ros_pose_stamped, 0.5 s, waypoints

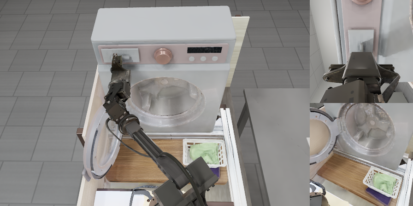R 323 130 426, 100 2 -2, -2 0 -100, 7. Camera -201 -1 927, 60 5 -80, 3 -100 -4
pose: {position: {x: 0.3227, y: 0.1304, z: 0.4260}, orientation: {x: -0.510, y: 0.499, z: -0.489, w: 0.501}}
gripper: {position: 0.0069}

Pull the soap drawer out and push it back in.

pose: {position: {x: 0.2863, y: 0.1295, z: 0.4270}, orientation: {x: -0.507, y: 0.503, z: -0.491, w: 0.499}}
gripper: {position: 0.0000}
